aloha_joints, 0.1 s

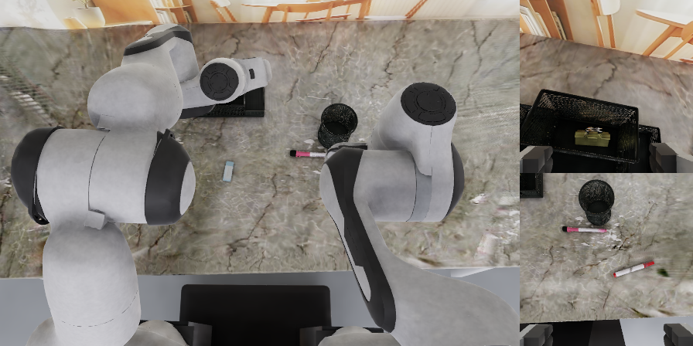R joints 0 -39 1 -158 0 120 44, 333 -215 311, 1 -1 -100, 2 -100 1, 78. L joints -10 30 4 -117 68 178 -43, 632 79 123, 53 0 -85, 20 -97 12, 66. Camera 48 -7 1126, 32 1 -95, 3 -100 0
[-0.173, 0.530, 0.063, -2.044, 1.194, 3.101, -0.756, 0.85, 0.005, -0.673, 0.020, -2.758, 0.008, 2.091, 0.776, 1.00]

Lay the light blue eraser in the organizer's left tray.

[-0.026, 0.386, -0.154, -2.322, 0.730, 2.955, -0.828, 0.85, 0.005, -0.673, 0.020, -2.758, 0.008, 2.091, 0.776, 1.00]
